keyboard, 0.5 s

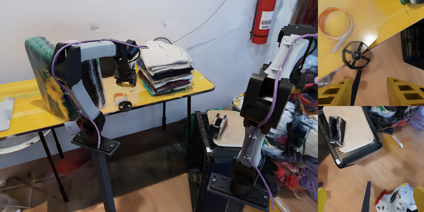R 436 423 728, 17 90 41, 91 2 -41, 93. L -155 563 987, 5 93 37, 99 -1 -12, 36. Camera 721, 0 57 82, 100 0 0

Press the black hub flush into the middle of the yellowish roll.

L> a14 f60 w9 k1 q9 l1 x1
